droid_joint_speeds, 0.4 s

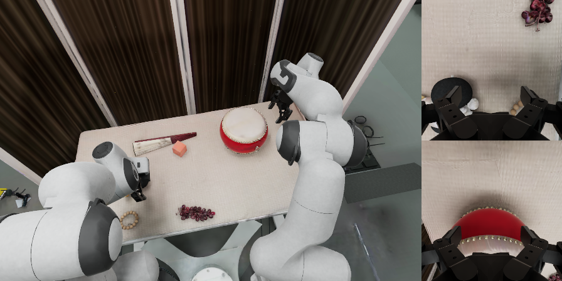R joints -17 39 1 -84 19 113 11, 667 -373 142, -6 34 -94, -99 -17 1, 85. L joints 16 -10 -17 -162 -24 152 59, 367 240 111, 2 -14 -99, -99 -10 0, 85. Camera -84 -26 1106, 55 -3 -83, -9 -100 -2

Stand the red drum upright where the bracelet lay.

[-0.04, 0.09, 0.03, 0.05, 0.05, -0.01, -0.04, 0.00, -0.13, 0.31, -0.09, 0.27, -0.17, 0.07, -0.09, 0.00]
